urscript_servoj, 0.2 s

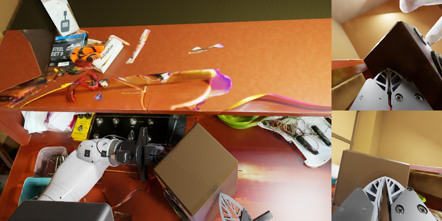R joints 33 96 -63 -118 32 -42 68, 214 -186 188, 79 55 28, 52 -84 18, 0. L joints 77 -67 -58 -77 -32 -47 -73, 322 -51 171, -13 -96 25, -86 -2 -51, 0. Camera 8 -204 964, 49 20 -85, 10 -98 -17
servoj([0.5840, 1.6743, -1.0978, -2.0565, 0.5534, -0.7308, 1.1817]) # right
rq_move(255) # right
servoj([1.3375, -1.1779, -1.0163, -1.3388, -0.5542, -0.8223, -1.2814]) # left
rq_move(255) # left

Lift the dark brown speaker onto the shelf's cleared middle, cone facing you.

servoj([0.5688, 1.6674, -1.0858, -2.0728, 0.5506, -0.7107, 1.1795]) # right
servoj([1.3484, -1.1552, -1.0237, -1.3795, -0.5416, -0.7726, -1.2564]) # left
